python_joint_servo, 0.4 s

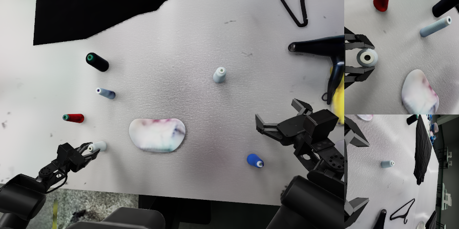R joints 21 -22 -41 -134 -5 55 59, 361 -419 232, 75 33 -57, 40 -92 -1, 107. L joints 61 39 20 -147 15 49 -21, 187 285 71, 40 -29 -87, -59 -81 0, 41. Camera 296 -200 792, 7 16 -98, 1 -99 -16
right.servo_j([0.373, -0.381, -0.723, -2.335, -0.085, 0.958, 1.036])
right.gripper.move(0.107)
left.servo_j([1.065, 0.677, 0.353, -2.557, 0.263, 0.864, -0.368])
left.gripper.move(0.041)

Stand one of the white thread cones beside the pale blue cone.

left.servo_j([1.094, 0.661, 0.446, -2.659, 0.299, 0.948, -0.401])
left.gripper.move(0.000)
